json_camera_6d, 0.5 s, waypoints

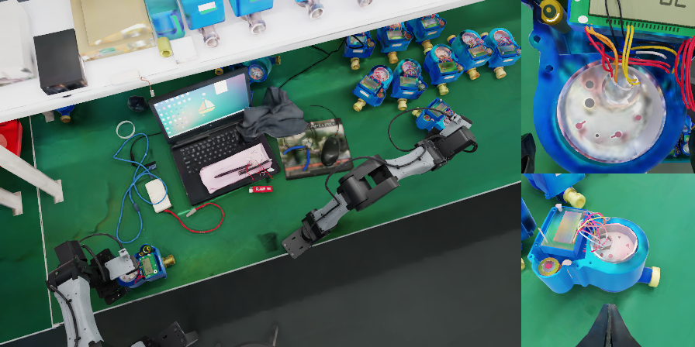R 597 -126 1219, 48 -41 77, 80 56 -20, 0. L -421 307 1131, 23 21 95, 51 80 -31, 98. Camera 1274, 0 -34 -94
{"right": {"position": [0.597, -0.126, 1.219], "rotation": [0.352, -0.718, -0.601, 0.803, 0.561, -0.200], "gripper": 0.000}, "left": {"position": [-0.421, 0.307, 1.131], "rotation": [0.827, -0.557, -0.080, 0.512, 0.803, -0.306], "gripper": 0.098}}

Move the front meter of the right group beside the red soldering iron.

{"right": {"position": [0.595, -0.125, 1.222], "rotation": [0.357, -0.714, -0.603, 0.802, 0.565, -0.193], "gripper": 0.000}, "left": {"position": [-0.397, 0.305, 1.159], "rotation": [0.836, -0.543, -0.082, 0.491, 0.806, -0.329], "gripper": 0.098}}
